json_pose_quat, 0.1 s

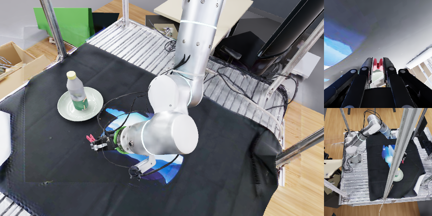R 693 -98 62, 9 -69 -72, 89 -27 37, 14. Camera 919 226 800, -56 -21 -80, -50 86 12
{"arm": {"position": [0.693, -0.098, 0.062], "rotation": [0.339, 0.782, 0.499, -0.156], "gripper": 0.014}}

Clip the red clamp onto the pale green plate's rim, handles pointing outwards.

{"arm": {"position": [0.685, -0.116, 0.075], "rotation": [0.370, 0.832, 0.403, -0.093], "gripper": 0.000}}
